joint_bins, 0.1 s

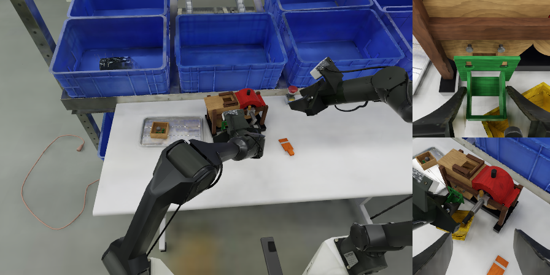R joints -7 77 -63 49 52 -70, 357 -194 253, 56 53 -64, 69 -72 0, 59. L joints -55 126 -85 64 47 -106, 412 -20 64, 76 10 -64, 13 -99 0, 34. Camera -137 126 733, 62 -7 -78, -11 -99 0

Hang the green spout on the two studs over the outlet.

128 128 128 128 128 128 154 129 129 127 128 128 128 58
